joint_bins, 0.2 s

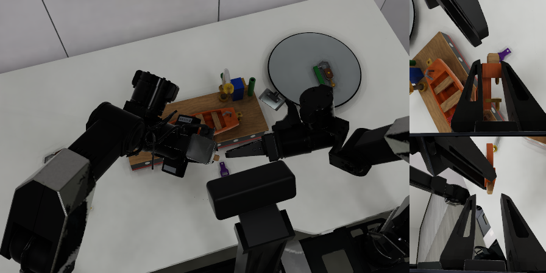R joints 35 93 -27 -46 44 47, 216 -51 137, 16 96 -24, 44 -29 -85, 26. L joints -43 110 -89 40 -38 82, 226 -6 135, -16 -70 -69, -76 53 -37, 23. Camera -105 101 902, 43 -13 -89, -28 -96 0

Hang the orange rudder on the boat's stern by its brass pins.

132 134 128 121 125 132 54 128 128 128 128 128 128 0
